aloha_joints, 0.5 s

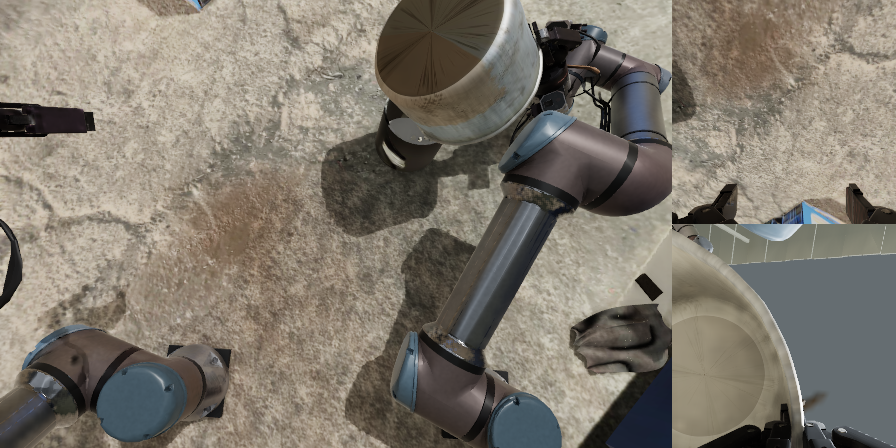R joints 66 -18 41 45 -61 -139, 640 -307 329, -10 58 81, 14 -80 59, 4. L joints 73 -127 111 -103 -82 -16, 369 364 436, 51 -2 -86, -2 100 -3, 87. Camera 149 -18 830, 26 4 -96, 7 -100 -2
[1.277, -2.221, 1.937, -1.793, -1.439, -0.278, 0.99, 1.146, -0.306, 0.710, 0.778, -1.073, -2.426, 0.05]

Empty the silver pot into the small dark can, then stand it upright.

[1.277, -2.221, 1.937, -1.793, -1.439, -0.278, 0.99, 1.043, -0.540, 0.900, 0.627, -0.861, -2.198, 0.00]
